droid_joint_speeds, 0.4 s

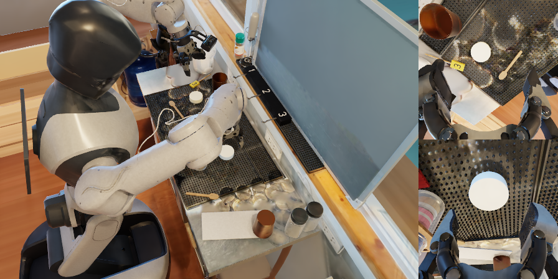R joints 40 -84 -44 -80 28 -26 62, 446 -54 68, 0 0 -100, 99 -15 0, 86. L joints -67 -30 49 -105 -27 -13 -66, 427 261 214, 26 -26 -93, -71 -71 1, 96. Camera 106 -749 1082, 22 58 -78, 93 -36 0

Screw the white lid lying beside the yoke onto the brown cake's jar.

[-0.07, -0.02, -0.04, -0.01, -0.06, 0.08, -0.08, 0.29, 0.00, 0.00, 0.00, 0.00, 0.00, 0.00, 0.00, 0.19]
